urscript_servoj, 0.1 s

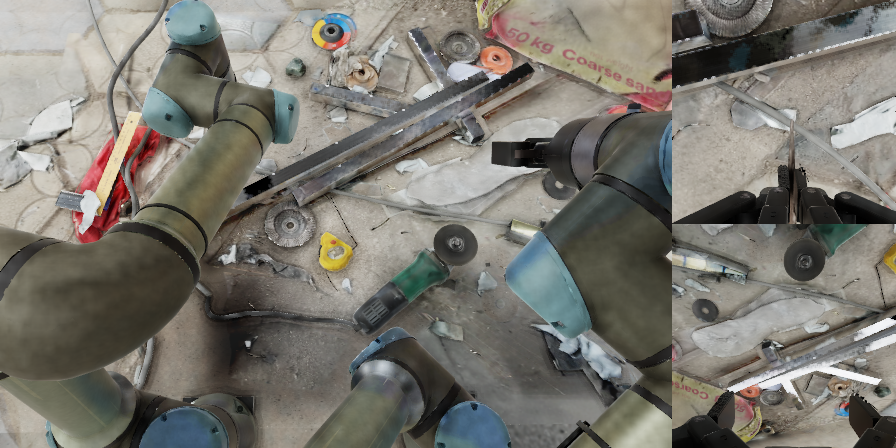R joints 44 -128 110 -96 -70 -42, 373 -279 430, 50 -3 -87, 0 100 -3, 88. L joints 75 -71 100 -120 -90 -27, 598 195 110, 1 0 -100, -22 98 0, 6. Camera 82 -3 974, 33 -2 -94, -2 -100 1
servoj([0.7635, -2.2338, 1.9246, -1.6769, -1.2271, -0.7294]) # right
rq_move(0) # right
servoj([1.3149, -1.2315, 1.7469, -2.1006, -1.5779, -0.4650]) # left
rq_move(237) # left

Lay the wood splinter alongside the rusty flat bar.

servoj([1.3451, -1.0945, 1.6287, -2.1183, -1.5792, -0.3068]) # left
rq_move(255) # left
